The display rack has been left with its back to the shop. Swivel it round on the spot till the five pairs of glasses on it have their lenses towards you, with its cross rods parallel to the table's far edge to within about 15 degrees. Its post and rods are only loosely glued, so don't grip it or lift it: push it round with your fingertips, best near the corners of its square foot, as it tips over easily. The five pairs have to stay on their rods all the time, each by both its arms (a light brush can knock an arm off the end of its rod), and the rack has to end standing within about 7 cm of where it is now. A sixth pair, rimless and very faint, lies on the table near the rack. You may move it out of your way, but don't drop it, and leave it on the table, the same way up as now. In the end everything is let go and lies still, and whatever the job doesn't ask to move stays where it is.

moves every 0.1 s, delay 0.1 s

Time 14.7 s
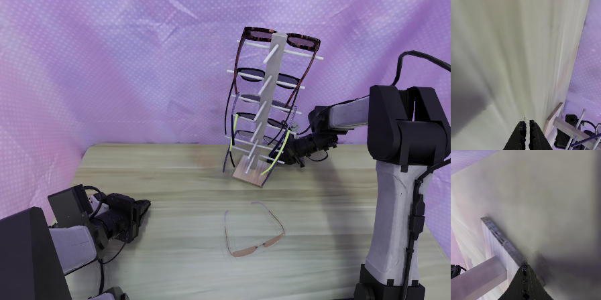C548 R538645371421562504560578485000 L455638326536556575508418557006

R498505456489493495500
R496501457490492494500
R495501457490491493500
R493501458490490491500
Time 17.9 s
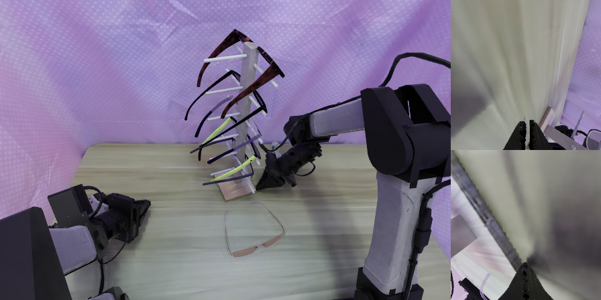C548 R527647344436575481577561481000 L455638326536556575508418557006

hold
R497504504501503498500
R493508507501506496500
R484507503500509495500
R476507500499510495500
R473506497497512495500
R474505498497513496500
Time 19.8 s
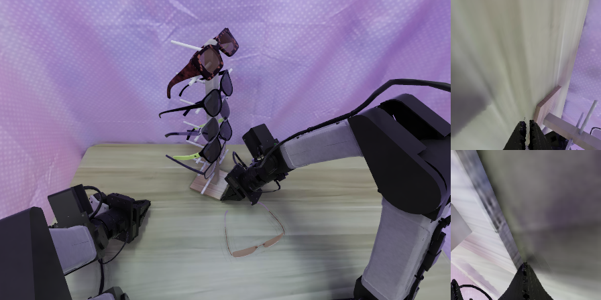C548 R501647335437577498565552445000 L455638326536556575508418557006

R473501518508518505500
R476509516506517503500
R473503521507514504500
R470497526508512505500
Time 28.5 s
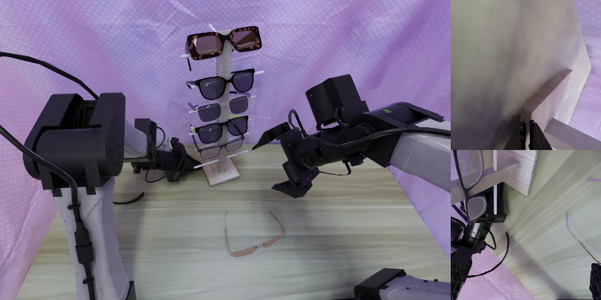C548 R523603330444577530546559434093 L487646364579554530545416532006

L525505491492516497500
L525505491492514497500
L524504492493512497500
L519504489493509496500
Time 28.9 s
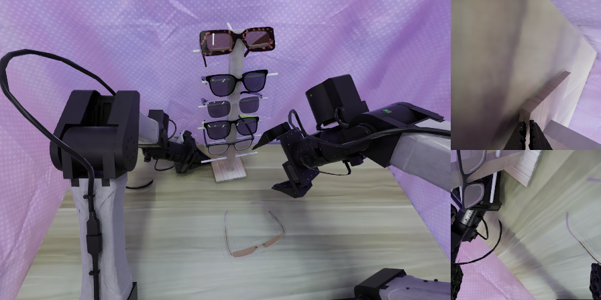C548 R523603330444577530546559434093 L494645368582554520549416525006

L515504486493508496500
L499501483493505496500
L486499483494504496500
L475489479496505497500
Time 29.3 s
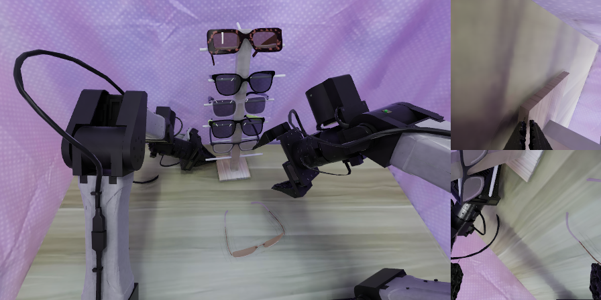C548 R523603330444577530546559434093 L497645369583554515550416522006

L468480478499506498500
L462475478499505498500
L463470479500505497500
L468468480500504496500
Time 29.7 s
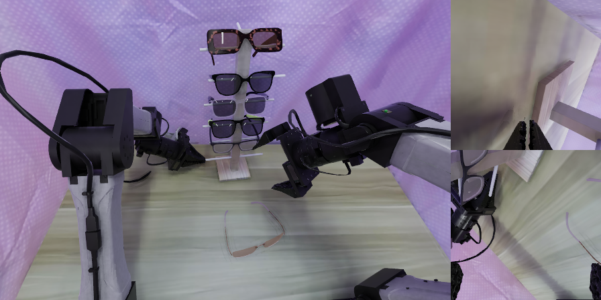C548 R523603330444577530546559434093 L488644367583555514552417521006

L468463483500503497540
L467460486500502498540
L478459490502503497540
L488461492503503496540
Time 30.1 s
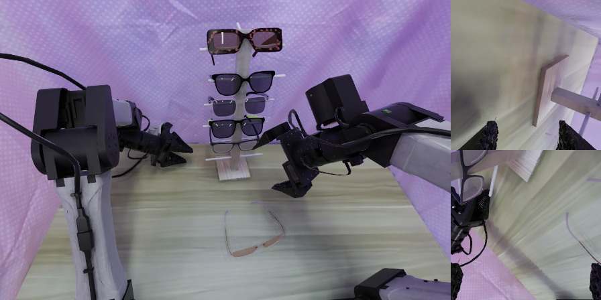C548 R523603330444577530546559434093 L475637367582555515553417517050

L499470488501503496539
L503475487499503495520
L503477487498502495505
L503478489498502495500
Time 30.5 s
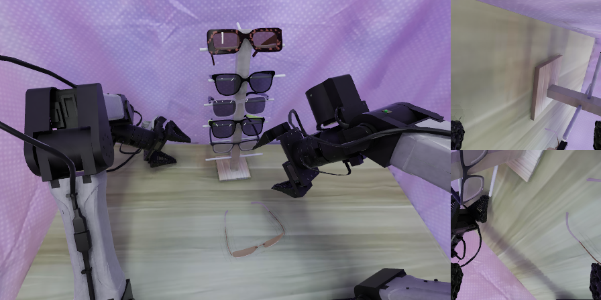C548 R523603330444577530546559434093 L472634368582555516553417514093

L503479489498501495500
L503480489498501495500
L503483490498500496500
L503487491498500497500
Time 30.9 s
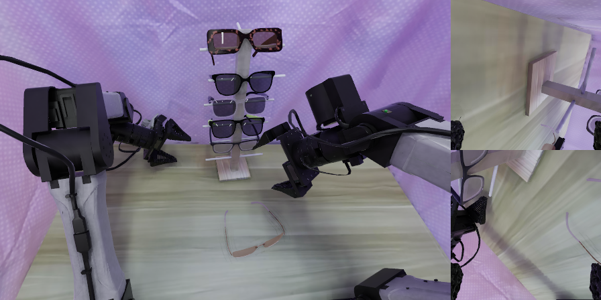C548 R523603330444577530546559434093 L473632367583554515552416513093

L502493493498500498500
L501501494497500499500
L500505495496500499500
L500506496
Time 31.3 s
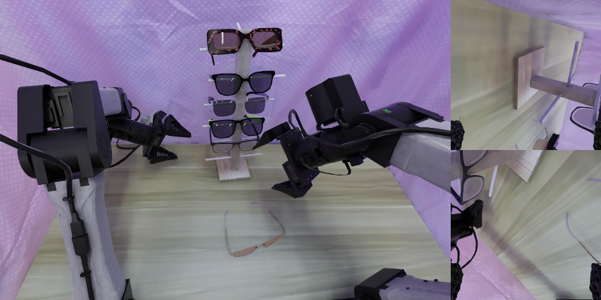C548 R523603330444577530546559434093 L474627366584552515550414512093

L500506498
L499506499
L499506499
L499506499
L499506499
L499505500
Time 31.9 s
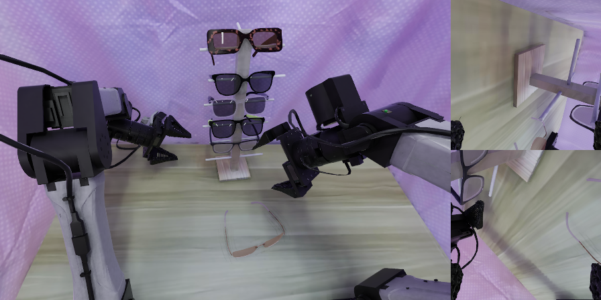C548 R523603330444577530546559434093 L474627365585552514550414513093

L499505500
L500505500
L500505500
L500504500
L500504500
L500502500
hold
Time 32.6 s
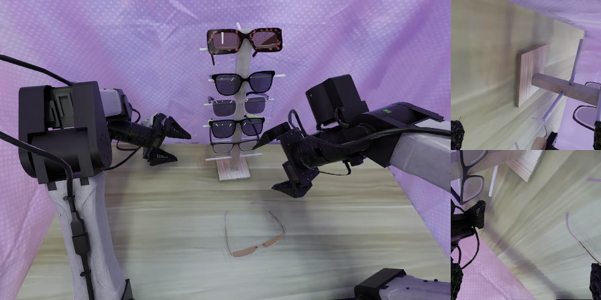C548 R523603330444577530546559434093 L474628365585552513550414514093

hold
hold
hold
hold
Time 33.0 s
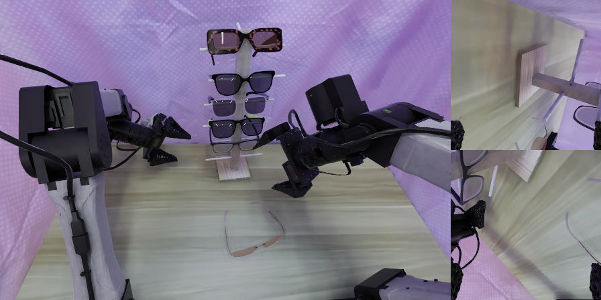C548 R523603330444577530546559434093 L474628365585552513550414514093

hold
hold
hold
hold
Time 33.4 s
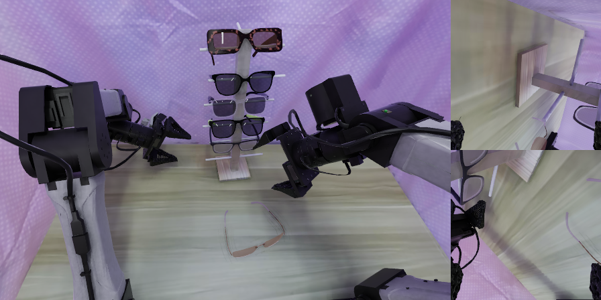C548 R523603330444577530546559434093 L474628365585552513550414514093

hold
hold
hold
hold
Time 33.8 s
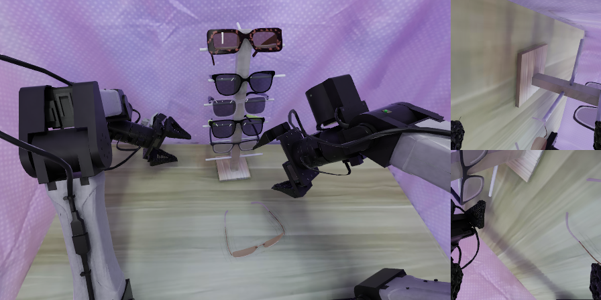C548 R523603330444577530546559434093 L474628365585552513550414514093

done
